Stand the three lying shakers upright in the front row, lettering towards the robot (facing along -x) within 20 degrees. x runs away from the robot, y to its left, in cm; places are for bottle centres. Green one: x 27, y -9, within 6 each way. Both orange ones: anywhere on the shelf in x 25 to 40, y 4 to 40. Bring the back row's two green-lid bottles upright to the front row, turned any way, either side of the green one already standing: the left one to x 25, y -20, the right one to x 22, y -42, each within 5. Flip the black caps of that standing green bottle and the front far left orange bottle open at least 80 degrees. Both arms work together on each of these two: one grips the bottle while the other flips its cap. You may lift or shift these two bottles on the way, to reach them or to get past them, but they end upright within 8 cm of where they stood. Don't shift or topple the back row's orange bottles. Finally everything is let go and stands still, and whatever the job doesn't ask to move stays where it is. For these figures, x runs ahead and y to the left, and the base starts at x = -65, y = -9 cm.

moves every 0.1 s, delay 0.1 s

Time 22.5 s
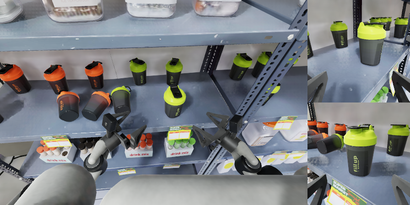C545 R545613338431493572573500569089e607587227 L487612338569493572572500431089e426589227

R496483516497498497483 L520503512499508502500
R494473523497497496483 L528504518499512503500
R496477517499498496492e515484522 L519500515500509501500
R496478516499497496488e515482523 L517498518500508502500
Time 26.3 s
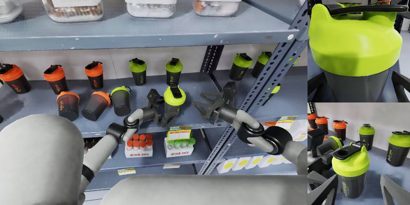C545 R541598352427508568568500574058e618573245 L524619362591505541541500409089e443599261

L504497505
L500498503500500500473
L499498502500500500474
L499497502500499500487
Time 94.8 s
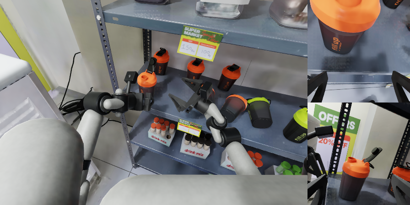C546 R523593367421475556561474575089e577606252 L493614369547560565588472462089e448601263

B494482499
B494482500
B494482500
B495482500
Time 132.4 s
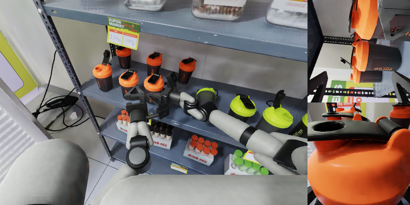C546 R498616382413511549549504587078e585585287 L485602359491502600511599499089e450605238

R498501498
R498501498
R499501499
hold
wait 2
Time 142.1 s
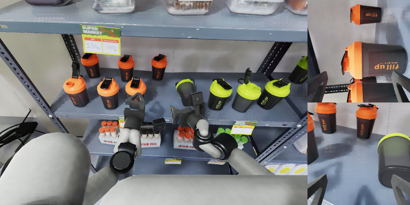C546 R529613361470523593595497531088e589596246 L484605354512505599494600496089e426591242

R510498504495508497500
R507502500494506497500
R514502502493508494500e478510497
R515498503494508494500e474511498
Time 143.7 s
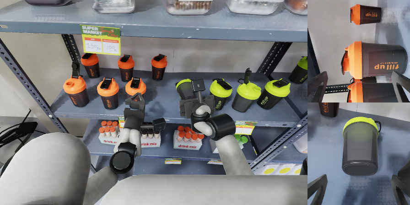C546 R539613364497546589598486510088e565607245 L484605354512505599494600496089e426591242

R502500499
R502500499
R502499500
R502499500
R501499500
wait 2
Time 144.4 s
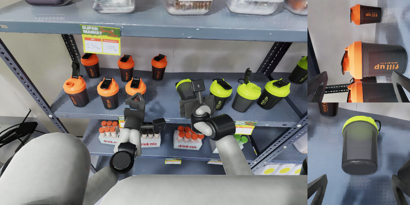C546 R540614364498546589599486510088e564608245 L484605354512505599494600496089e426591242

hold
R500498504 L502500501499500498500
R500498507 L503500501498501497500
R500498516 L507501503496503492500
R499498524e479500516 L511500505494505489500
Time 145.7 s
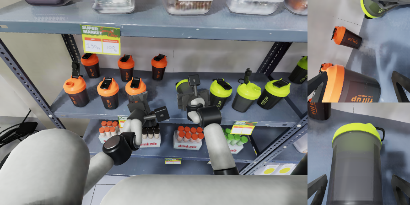C546 R540620379499546589599486509088e553608255 L496609357539524589536585462089e426591246

R500504500500500500473 L515491502490506484500
R499501500500500500473 L515491501490506484500e499497508
R499499500500499500485 L515490500489506485500e497495509
R498499500500499500491 L513489501490507486500
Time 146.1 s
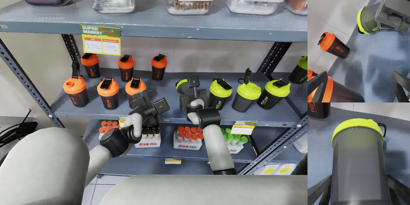C546 R541621379499546589599486508071e552608254 L502607358552527581550568445089e427591247

R499496499500499500491e492500498 L512491500489507486500
R499494498500499500491e491500497 L514490499489506485500
R499485495501498502490 L514489499489506484500
R499476494502497504490 L513489499489506484500e500498508
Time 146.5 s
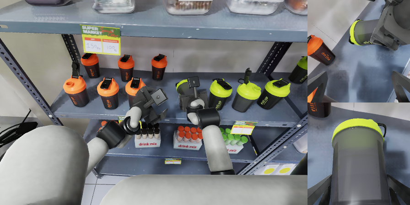C546 R541620378498547588599487509071e551608253 L507604357565528571556546431089e427592249

R499470492505493507490 L513489499489506485500e498496510
R498472491506490509490 L512489500490506486500
R500479490506489510490 L512491499489507486500
R496480491506487512490 L511490500489506485500
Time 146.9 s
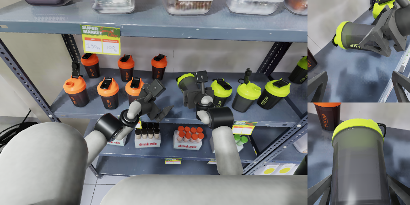C546 R541609375483539591598497519071e553609249 L512601356576524560556521420089e428592252

R496482491507486513490 L511488500489506485500
R496483491507486513490 L511489500489506485500e503499510
R496485490507487513490 L510490501489506486500e502498511
R495483490507487513490e510499491 L510489502490507486500
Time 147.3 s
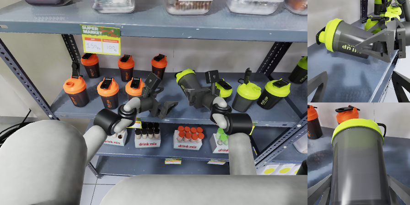C546 R540604371461525588592513537071e556610244 L515598356585517550551496414089e431593255

R495482489507487513490e510499492 L511489501489507485500
R496483488507486511490 L509490502489506485500
R496484487507486512490 L508488502489506485500
R496485487507487513490 L508489502489507484500
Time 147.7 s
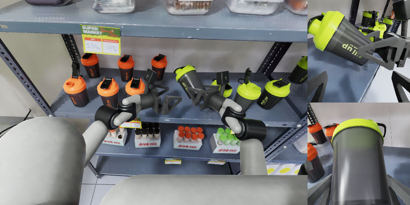C546 R539597367442508581580523555071e558610242 L520595356592506539539471413089e434595258

R496485487506487513490 L507489503490507484500
R496486487506487512490 L505490503490506486500
R498488492505492508490 L504491502494503491500
R498490494504494507490e507498499 L502491503495503491500
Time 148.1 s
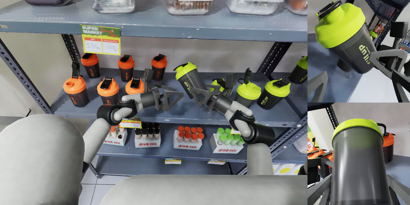C546 R539593362430493571567530568071e558610240 L521593357594494532526453416089e438596261

R498489493504493508490e508498499 L501492503493504489500
R499492493503493505490 L500494504493504490500
R498492494503495504490 L500491504493505488500
R498491495503495504490 L499490505491506485500
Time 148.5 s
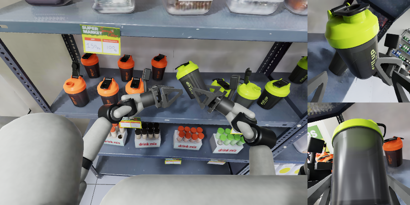C546 R538591360427485566559533574071e559610240 L522592358595484528513441420089e440597263

R499493497502497502490 L499492504494503491500
R500496499 L500493504495503492500
R499496500 L499491504494504489500
R499497500 L498493505495503491500
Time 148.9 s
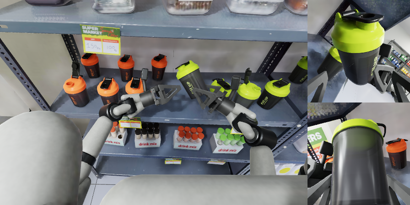C546 R538591359426483565557534575071e560609240 L521591360593473525500432427089e442597265

R499496500e508498500 L499494503497502494500
R499495500e508498500 L499494501499501497500
R499497501 L499495500
L500496500
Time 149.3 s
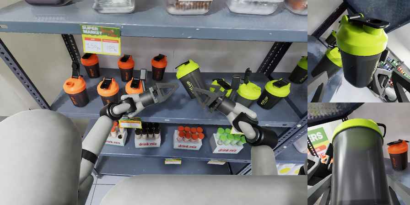C546 R538590359425482564556533576071e561609240 L520590360592470525496430429089e444597266

L500497500
L500497500
L500496500
L501497500
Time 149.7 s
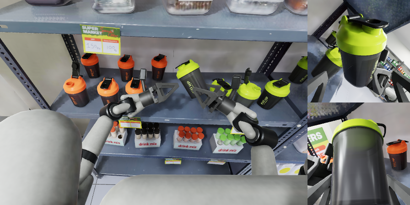C546 R539590359425482564557533575071e561609240 L520590360592470525496429429089e444597266

L501498500
L500498500
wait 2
L503498501501501500500
L507497502
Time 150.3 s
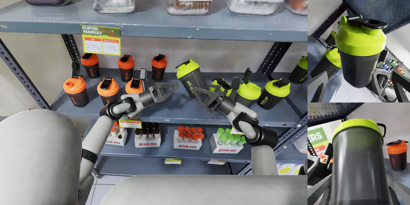C546 R539589359425482564557533575071e561609240 L520589360592469524495430429089e444597267

L515494504503501500500
L523493505503502500500
L528491506503501500500
L528488507503500500500
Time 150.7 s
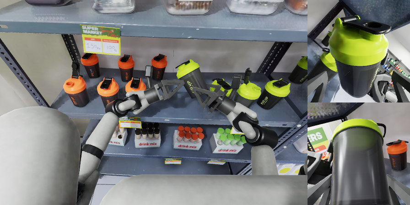C546 R539589359425482564557533575071e562609240 L528586362592467521493432427089e448597270

L525491507
Re508498499 L520494506
Re508498499 L513496504
L507498502
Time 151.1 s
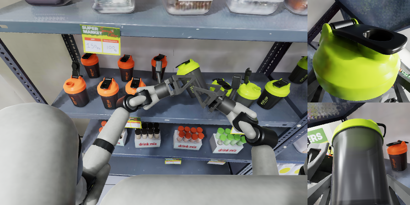C546 R538589359425482564557532576071e563609240 L536583364592467520492433426089e452597274

L504500501500500501473
L503501501500500501473
L503499499501501500483
L503498499501500500484
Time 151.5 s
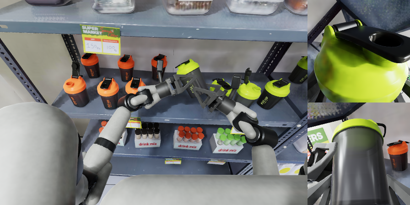C546 R538589359425482564557532576071e563609240 L536583365592468521493433426079e453597274

L502498498501500500484
R501500500500500500520 L502500499
R501500500500500500520 L502500499
R500499500500500500514
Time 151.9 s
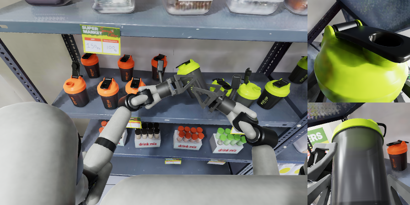C546 R539590359425482564557533576087e563609240 L537584364593468520493433426079e453597274

L498498501
L499498501
L499498501
L499498501
R502499498
R504500496
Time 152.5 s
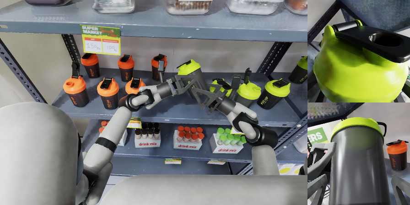C546 R539589359425482564557533576089e564609239 L537584364592468520493433426079e453597274

R509502491
R515504487
R515506484
R513505484e509496485
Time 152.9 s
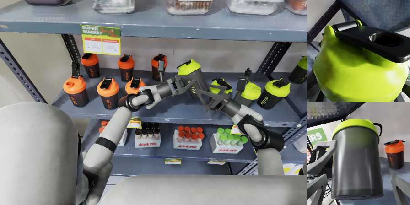C546 R544591356426482564557533575089e565609237 L537584364592468520493433426079e453597274

R509503488e509496488
R506503492
R505502492 L502500501501499501490
R507501491 L504501503501498503490
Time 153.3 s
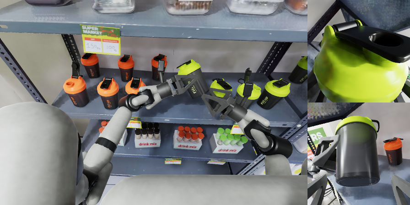C546 R547592353426482564557533575089e567608233 L537583364592468521493434425079e453597275

R513505486500499502500 L508504507504496507490
R520508482 L511507511506494510490
R523513481499500503500 L512507513508493512490
R523516482498501504500 L511509515508492513490
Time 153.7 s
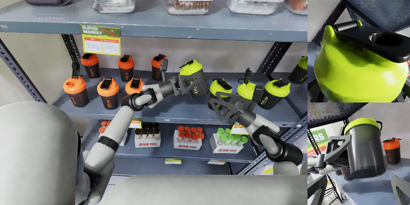C546 R555593347426480564556534576089e567607229 L540586368594477526507440420079e454596276

R516513486498500504500e504496487 L508513515508491514490
R510508491e506496491 L507514514509491514490
R503504495 L506514515509491513490
R501502497 L505514515508491513490
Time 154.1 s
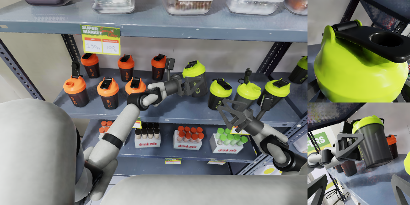C546 R559597344427478565555537575089e568607226 L543592374593490536528454415079e456595278

R500501497 L505514514508491514490
R500501497 L505514514509491514490
R500501497 L505515514509491514490
R500501497 L504517514509491514490
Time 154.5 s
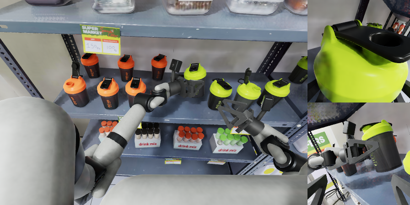C546 R559597343427478564555537575089e568607225 L545599379588503547546472416079e458594279

L504519513509491513490
L503519512508491512490
L503512507505494507490
L502509505503496505490
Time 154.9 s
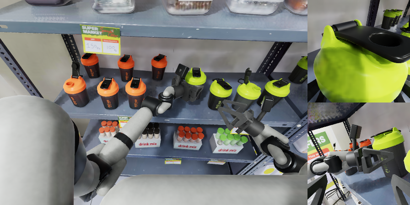C546 R559597343427478564555537575089e568606225 L547606383582511557558489419079e460594281

L500512505503497505490
Re505497498 L501514504503497505490
Re506497497 L501511503502497504490
L502507502
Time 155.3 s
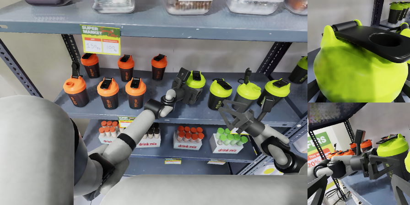C546 R559597343426478564554536576089e569606225 L547611385578513561562495421079e462594281

L501506501
L500508500
L500508500501499501490
L500506501
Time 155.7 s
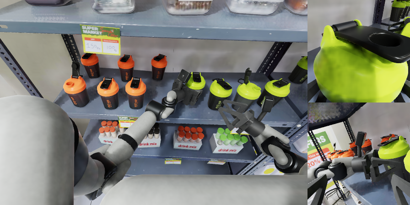C546 R560597343426478564555537575089e570606225 L547613385578512561562497422079e463594281

L499506500
L500506500
L500504499
L500503499
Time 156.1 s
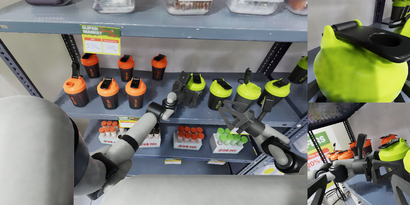C546 R560597343427478564555537575089e570606225 L548614385578512561562497422079e464594281

L499503499
L499504499
L499503499
L500503499
L499503499
L499503499
L499503499
L499502499
L499502500
hold
L500501500500500501514
L500501500499500501512
L499500500499500500509
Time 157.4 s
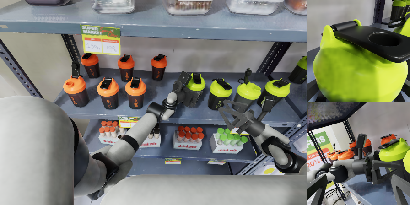C546 R560597343427478564555537575089e570606225 L548615385578513561562497422088e464594281

L500496500
L501496501
L500497501
L500497500
L500497500
L498497499
L496497497
